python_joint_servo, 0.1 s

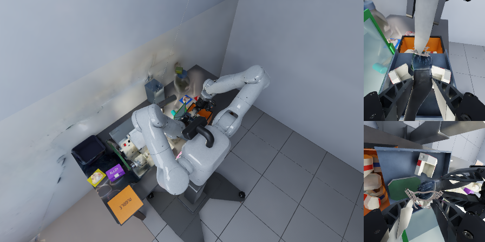R joints -89 34 57 -122 -60 -37 -25, 282 -273 198, 11 53 -84, -16 84 51, 36. L joints -43 -104 48 -119 -132 -20 8, 256 -206 178, 14 -71 -69, -98 -19 0, 34. Camera -181 348 1260, 38 -41 -83, -72 -69 1
right.servo_j([-1.551, 0.591, 0.995, -2.134, -1.041, -0.653, -0.435])
right.gripper.move(0.036)
left.servo_j([-0.745, -1.807, 0.841, -2.083, -2.304, -0.345, 0.133])
left.gripper.move(0.034)

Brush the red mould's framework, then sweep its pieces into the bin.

right.gripper.move(0.025)
left.servo_j([-0.729, -1.784, 0.813, -2.096, -2.282, -0.321, 0.176])
left.gripper.move(0.031)
